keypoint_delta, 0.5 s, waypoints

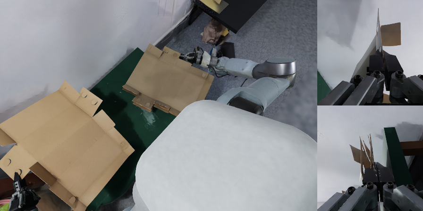R 103 874 565, -98 0 21, 0 100 -1, 2. L -472 587 -72, -46 0 89, 1 -100 0, 2. Camera 1194, 0 96 27, 100 0 0

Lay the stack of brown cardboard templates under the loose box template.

R359481368505521521507512520 L500500500500505500500496500
